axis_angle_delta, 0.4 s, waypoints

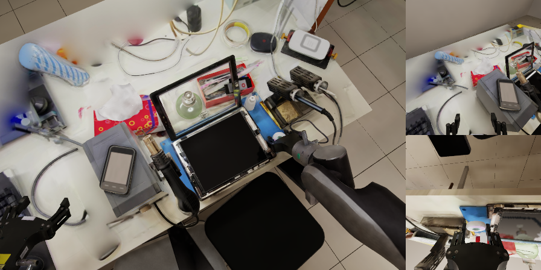R 410 -484 42, 46 -5 -88, -5 99 -9, 44. L 405 72 242, 66 -26 -71, -36 -93 0, 69. Camera 325 -200 756, 22 -11 -97, -32 -95 3

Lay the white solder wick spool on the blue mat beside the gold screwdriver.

right position: 0.1 -0.4 -0.5; rotation: -0.42 0.83 -0.36 1.0; gripper: 2.8
left position: 0.0 0.0 0.0; rotation: -0.60 -0.56 0.57 0.1; gripper: 6.9
